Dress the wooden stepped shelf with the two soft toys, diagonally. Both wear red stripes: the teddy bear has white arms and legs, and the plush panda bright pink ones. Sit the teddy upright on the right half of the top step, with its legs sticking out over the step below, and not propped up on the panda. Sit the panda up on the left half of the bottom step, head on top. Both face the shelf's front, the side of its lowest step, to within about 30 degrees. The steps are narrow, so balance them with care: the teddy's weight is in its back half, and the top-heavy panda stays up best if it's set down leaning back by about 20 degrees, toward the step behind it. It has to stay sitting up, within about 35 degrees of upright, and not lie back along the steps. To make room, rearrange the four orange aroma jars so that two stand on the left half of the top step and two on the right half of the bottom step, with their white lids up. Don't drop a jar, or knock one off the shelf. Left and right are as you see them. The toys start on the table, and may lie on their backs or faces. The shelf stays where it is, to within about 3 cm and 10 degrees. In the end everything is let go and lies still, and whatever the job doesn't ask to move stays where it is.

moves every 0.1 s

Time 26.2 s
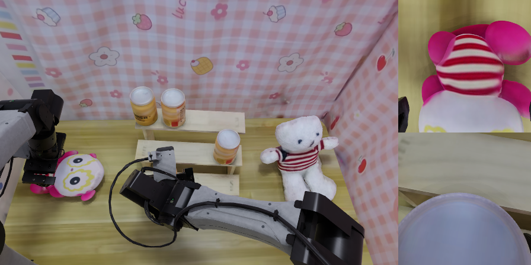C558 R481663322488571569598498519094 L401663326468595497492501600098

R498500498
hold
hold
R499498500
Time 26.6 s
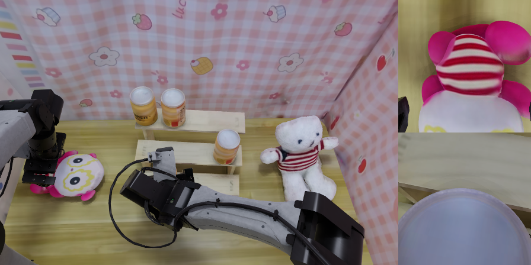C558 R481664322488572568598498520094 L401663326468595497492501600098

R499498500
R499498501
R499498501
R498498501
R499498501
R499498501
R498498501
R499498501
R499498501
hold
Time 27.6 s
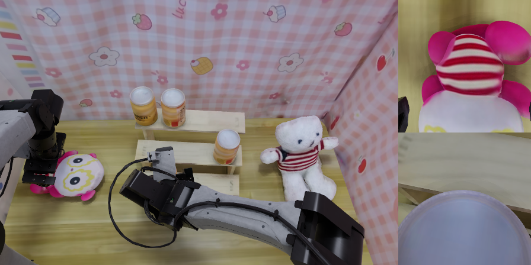C558 R481663322488572569598498520094 L401663326468595497492501600098

hold
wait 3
R500500500500500500460
R500500500500500500460
R500500500500500500460
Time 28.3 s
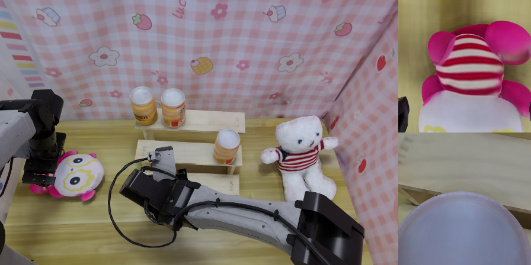C558 R481663322488572569598498520064 L401663326468595497492501600098

R500500500500500501460
R500500500500500500460
R500500500500500500460
R497480494502500503490
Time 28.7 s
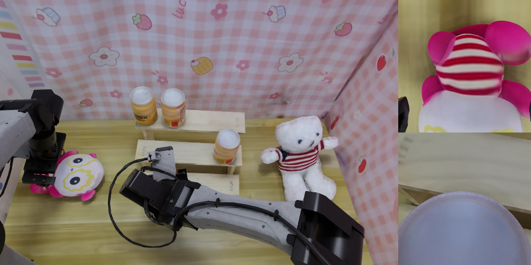C558 R481663322488572568598498520064 L401663326468595497492501600098

R493459487503501506490
R503460481501498505490
R510463475501496506490
R530467480501494506490
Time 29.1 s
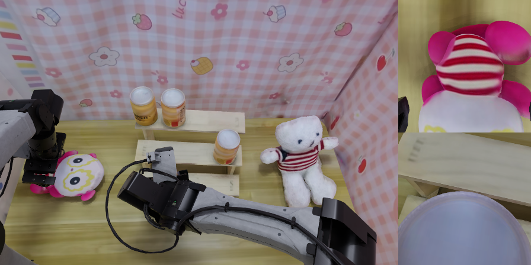C558 R483656317486573567597498522064 L401663326468595497492501600098

R547477484500492505490
R554488493501490503490
R554493502502489502490
R543501507503489500490
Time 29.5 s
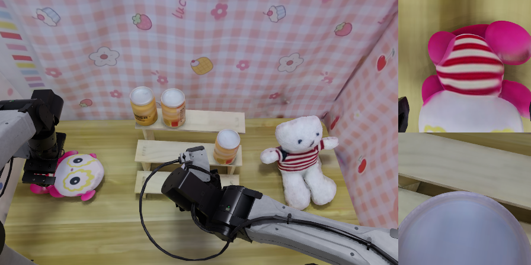C558 R500652317478572566596502529064 L401663326468595497492501600098

R531509508503490499490
R515519505501492497490
R508528502499494496490
R503525501499495498490
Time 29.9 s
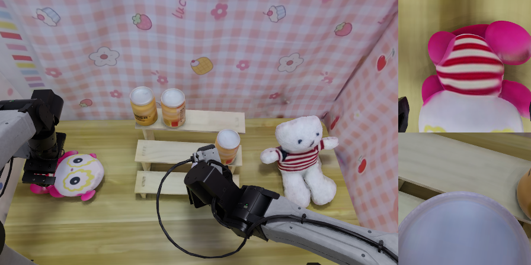C558 R505657320475571566594500535064 L401663326468595497492501600098

R503525501499497498490
R504517499499498498490
R503510498
R503505498
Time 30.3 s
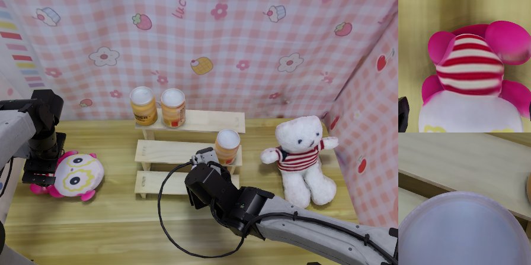C558 R505662320476572565593499536064 L401663326468595497492501600098

R503504498
R503505498
R503504498
R502503498
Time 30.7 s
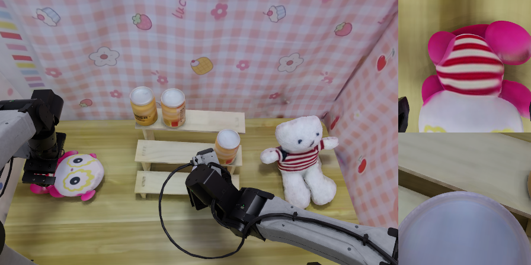C558 R506663320476572565593499537064 L401663326468595497492501600098

hold
hold
hold
hold
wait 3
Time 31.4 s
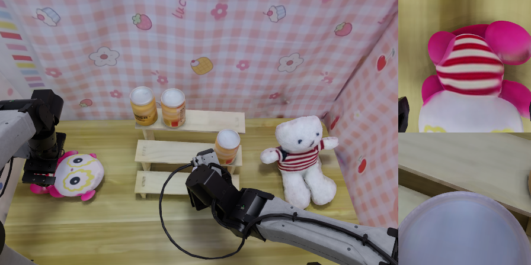C558 R506663320475572565593499537064 L401663326468595497492501600098

R501499500500500500525
R501499500500500500525
R500499500500500500521
hold
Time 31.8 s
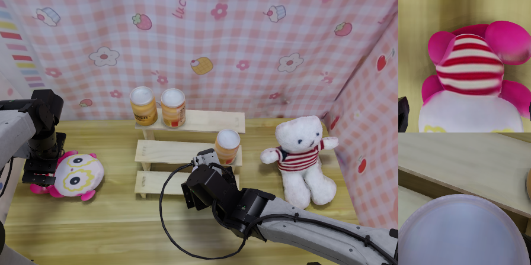C558 R506662320475572565593499537088 L401663326468595497492501600098

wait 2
R501489494501500501500
R501476488502501503500
R502467484503501504500
R500462484504502505500
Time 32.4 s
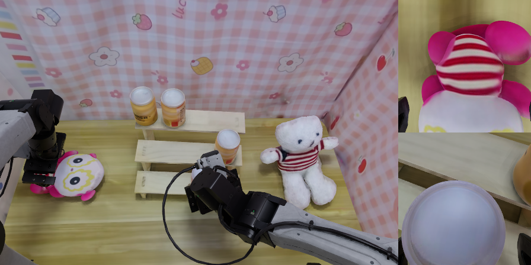C558 R509658316475572565593499537088 L401663326468595497492501600098

R501461482503502505500
R502458480502502505500
R508453488502504506506
R512450498503507507506
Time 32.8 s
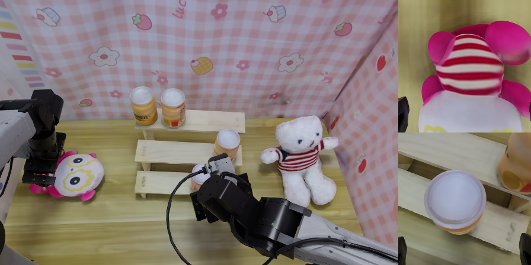C558 R512647309474572564593500537093 L401663326468595497492501600098

R519447511503509505500
R525445519503510503500
R525455527502511501500
R522466528501510499500
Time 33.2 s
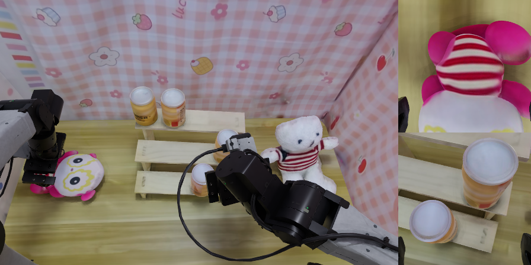C558 R521633315481571568597502525094 L401663326468595497492501600098

R512480527501506499500
R504489527501504500500
R498507523499501499500
R495518520498499498500
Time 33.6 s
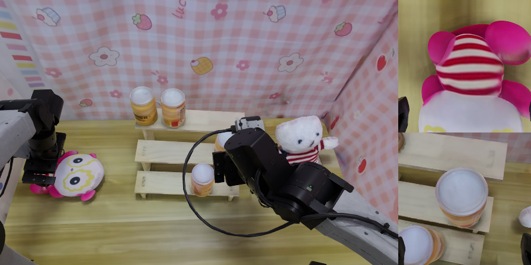C558 R524631323486570570598501518094 L401663326468595497492501600098

R495517512498498498500
R497516504497498497500
R497511500497498497500
R497508501498499498500
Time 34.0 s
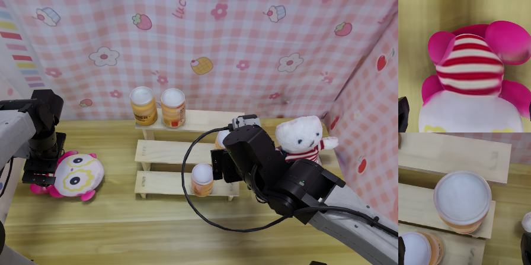C558 R524633325486571570598501519094 L401663326468595497492501600098

R497508501498499498500
R497508501
R498506501
R498504500
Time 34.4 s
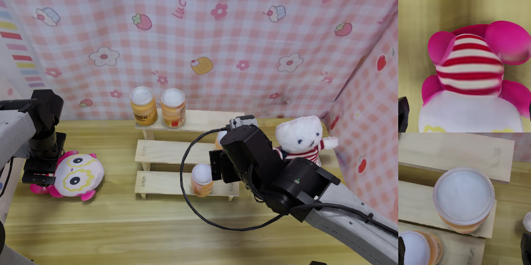C558 R524635325487572568598499519094 L401663326468595497492501600098

hold
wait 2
R499508507
R499515514
R500523519
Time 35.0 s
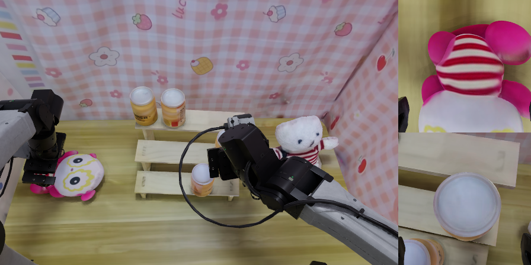C558 R523637329486571569598500519094 L401663326468595497492501600098

R500525520
R499523518
R499520516
R499517513
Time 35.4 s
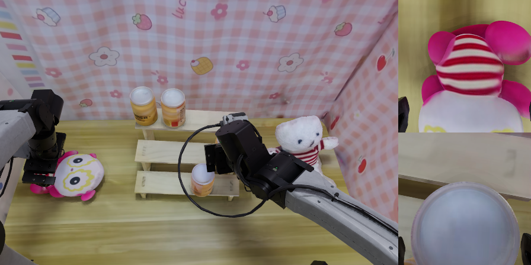C558 R522645335487571569598500519094 L401663326468595497492501600098

R499514512
R500509507
R501504503
hold
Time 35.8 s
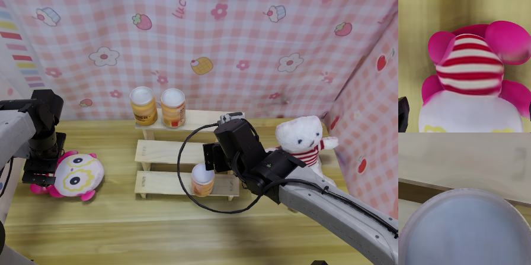C558 R521648337487572568598499520094 L401663326468595497492501600098

hold
hold
hold
hold
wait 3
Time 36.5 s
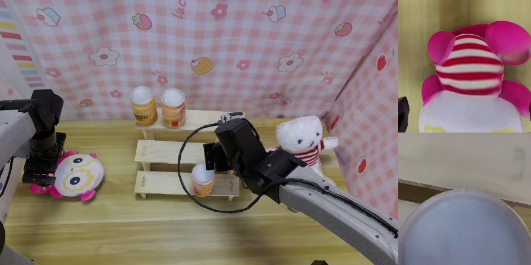C558 R522648337487572568598499520094 L401663326468595497492501600098

R500499500500500500460
R500499500500500500460
R500499500500500500460
R500499500500500500460
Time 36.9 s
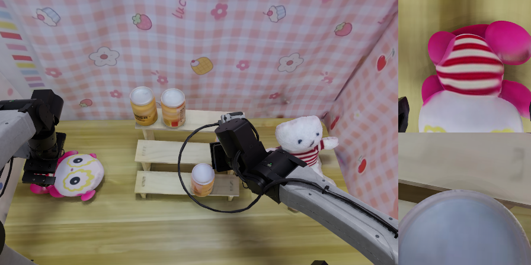C558 R522648337487572568598499520064 L401663326468595497492501600098

R500499500500500500460
R500499500500500500460
R498480495502500502490
R496461490504501504490
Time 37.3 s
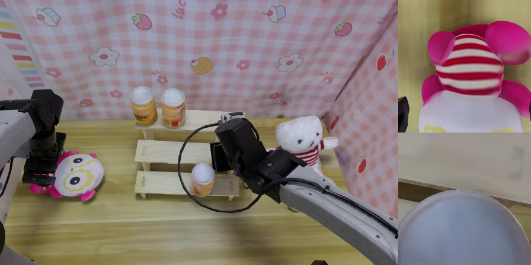C558 R522648336488574566598498520064 L401663326468595497492501600098

R504457483505499501490
R509454482508496500490
R514463474506492500490
R515475466503488499490
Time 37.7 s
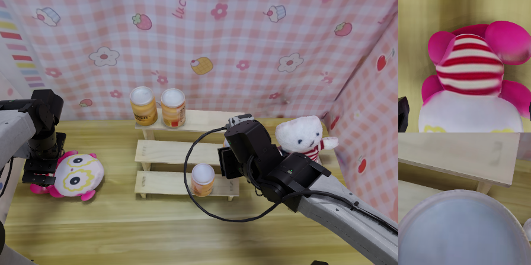C558 R527640329487574566597496524064 L401663326468595497492501600098

R510489458500484501490
R505502454497482502490
R500512465498483504490
R496516477500485505490
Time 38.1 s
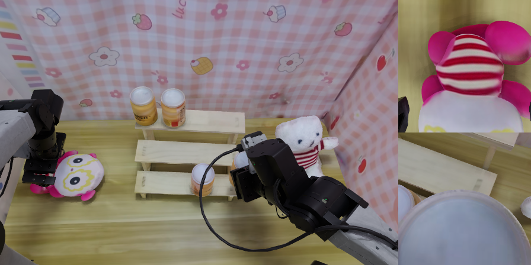C558 R530642316476576561592499538064 L401663326468595497492501600098

R492525491503486504490
R491531501505487504490
R492535505504489502490
R492535505502491500490
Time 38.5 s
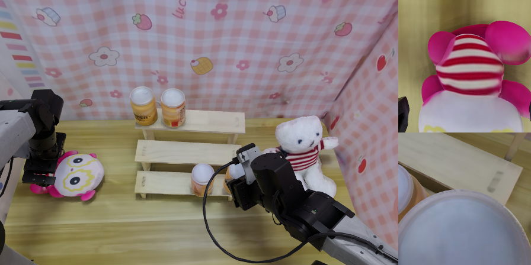C558 R528653317467572561588500548064 L401663326468595497492501600098

R493528505500494500490
R496523504500496499490
R498517503
R499513504
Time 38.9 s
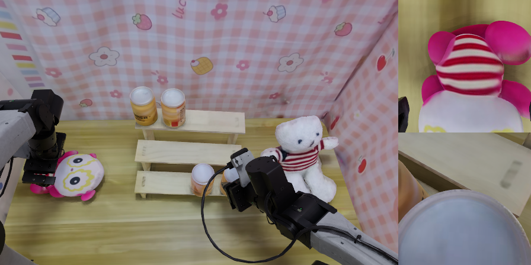C558 R527661319465573559586499551064 L401663326468595497492501600098

R499508502
R499503501
hold
R499499501
R499498501
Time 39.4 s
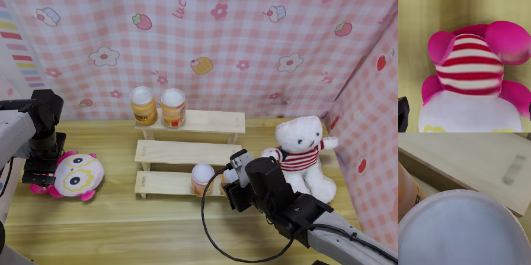C558 R527663319465573559586499552064 L401663326468595497492501600098

R499498500
R499499500
hold
hold
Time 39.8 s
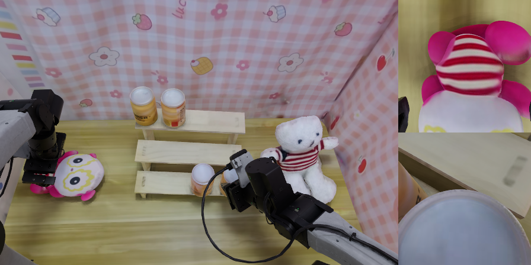C558 R527663319465573559585499552064 L401663326468595497492501600098

hold
hold
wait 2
R500499500500500501518
R500498500500500501518
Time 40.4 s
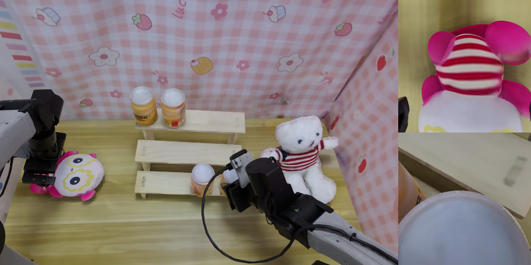C558 R527663319464572559585500552072 L401663326468595497492501600098

R500498500500500501515
hold
R500502499
R500502499
R502487496501500501500
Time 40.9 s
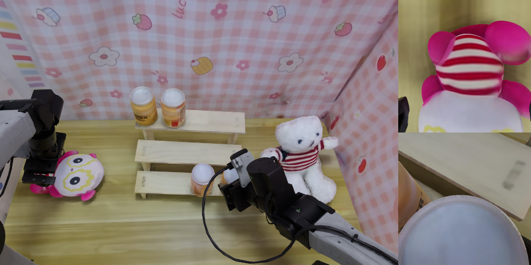C558 R527662319464572559585500552080 L401663326468595497492501600098

R503473492503501502500
R505465488504501503500
R505461489505502503500
R510463485504499502500
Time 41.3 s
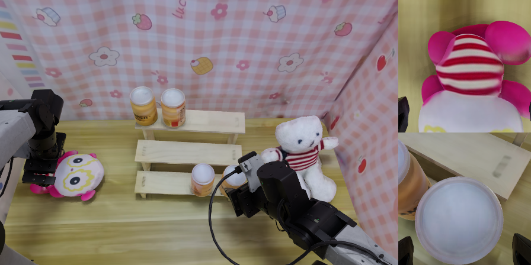C558 R530655313463572559585501552080 L401663326468595497492501600098

R515464482504497501500
R523474484506492497500
R528485486507487494500
R533494498512484488500
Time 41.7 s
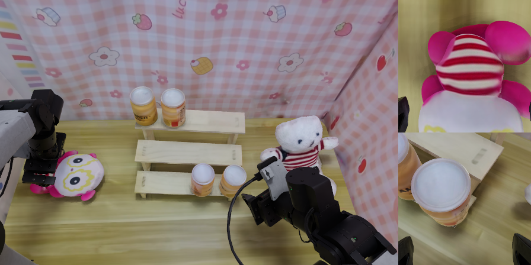C558 R541649309464570562584495554080 L401663326468595497492501600098

R534499507517481483500
R538509516520482472500
R540514522521484465500
R541517522520487460500
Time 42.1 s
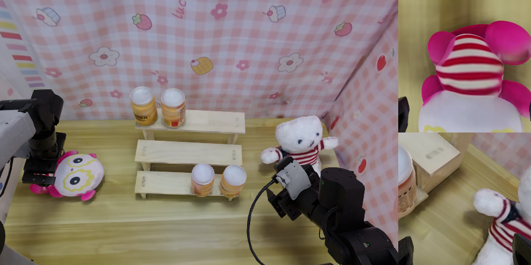C558 R555649316474561575574463556080 L401663326468595497492501600098

R542518521517489457500
R543518518513491455500
R546518516510494454500
R549517512508494453500
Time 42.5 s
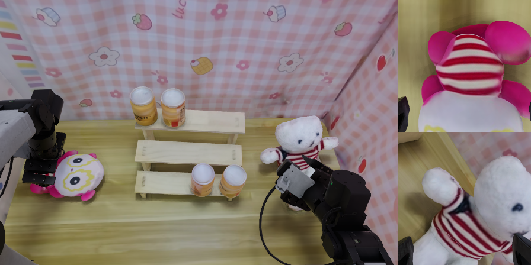C558 R569652323492551586547426548080 L401663326468595497492501600098

R551514510507493453500
R557508505505491454500
R561506501502489456500
R551505497502485463500
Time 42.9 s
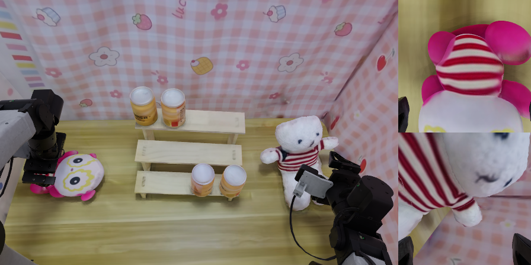C558 R593652326515541590510409540080 L401663326468595497492501600098

R538505497502480471500
R521505505502480480500
R510504514503481486500
R498508520502485493500
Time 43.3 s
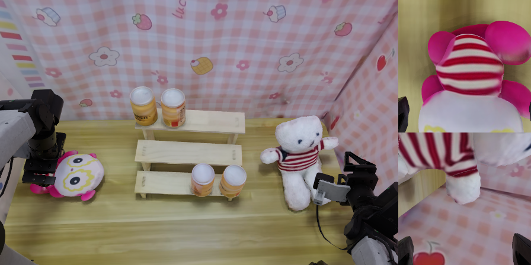C558 R604654328511535593485408537080 L401663326468595497492501600098

R495512522500490497500
R494509516499495500500
R495505510499497501500
R498498506
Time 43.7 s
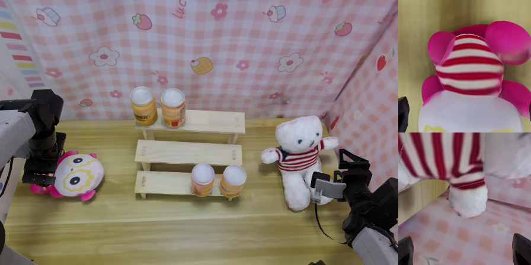C558 R603657331507536593482409536080 L401663326468595497492501600098

R499498505
R499498505
R499498505
R500497504
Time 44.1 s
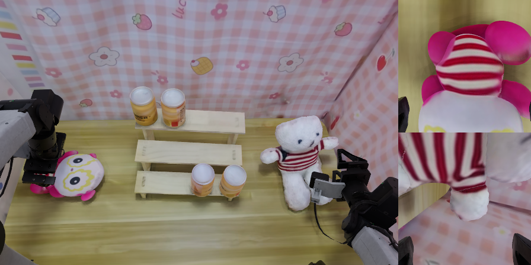C558 R602658332506536593482409537080 L401663326468595497492501600098

R501496503
R502496502
R502498501
hold
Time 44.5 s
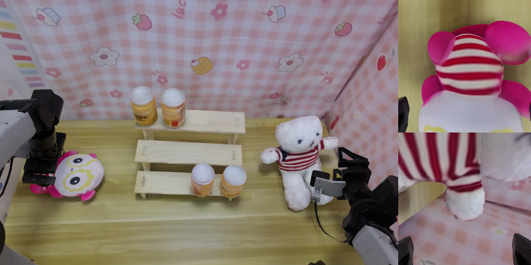C558 R603657332506535593482409536080 L401663326468595497492501600098

hold
hold
R499504509
R498509517
R499514523
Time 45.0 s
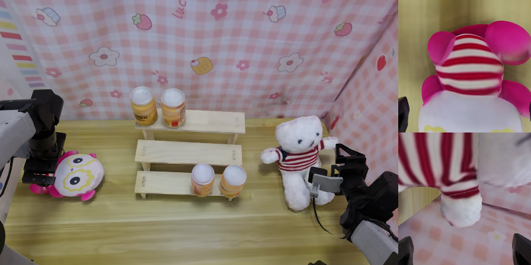C558 R602658336505534594480408534080 L401663326468595497492501600098

R502516524
R504513523
R504512522
R503510517
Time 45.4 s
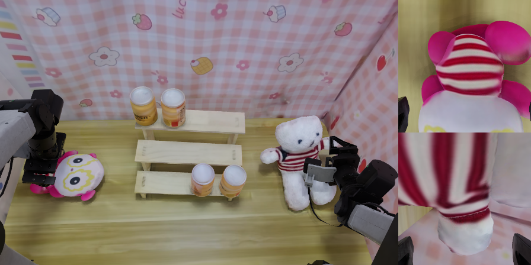C558 R602662345505535594481408535080 L401663326468595497492501600098

R503509514
R502506508
R501504503
hold
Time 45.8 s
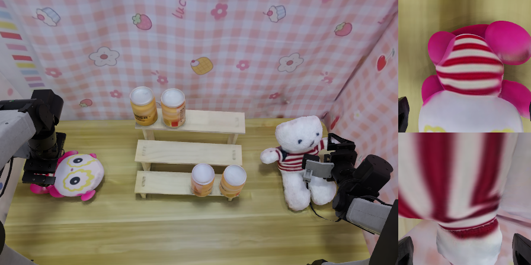C558 R603663348506535593482408536080 L401663326468595497492501600098

hold
hold
hold
R500501500499500500460
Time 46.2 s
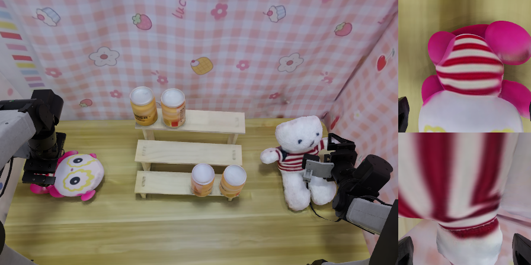C558 R603663348506535593482408536069 L401663326468595497492501600098

R500501500499500500460
R500501500500500500460
R499504498499500500460
R499504498499500500461
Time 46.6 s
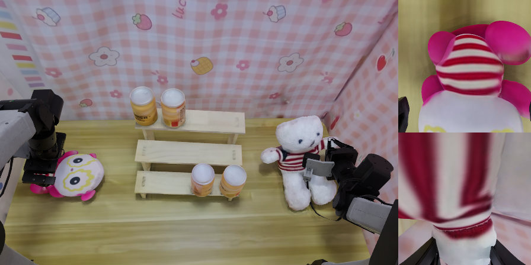C558 R603662348507535594482408535038 L401663326468595497492501600098

R499504497499499500463
R499504497499499500463
R499504498499499500463
R499490497
R498475497500500499490
R497457499504502500490
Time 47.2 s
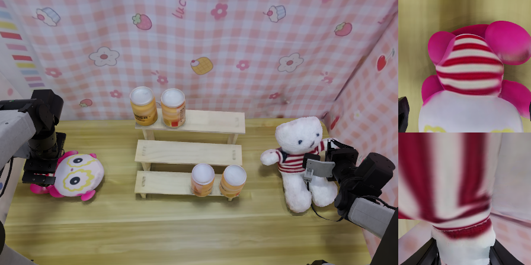C558 R602662346506539592483410539038 L401663326468595497492501600098

R499443505509506502490
R495423514516512505490
R490411518520517509490
R478411515518518509490
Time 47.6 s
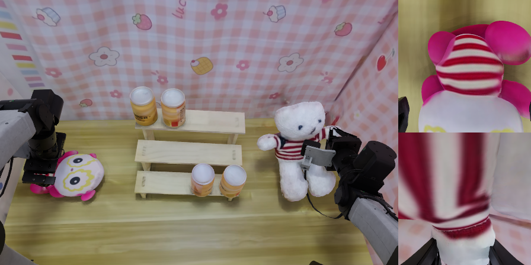C558 R596646350511533594488407534037 L401663326468595497492501600098

R472414510515518508490
R467416504509515505490
R466414499505514503490
R461420497501514500490
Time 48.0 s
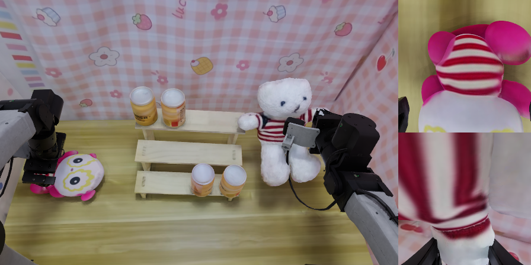C558 R579629351515538591492408539036 L401663326468595497492501600098

R456426496500515498490
R457437494502518496490
R460448494504522495490
R467464496507522497490
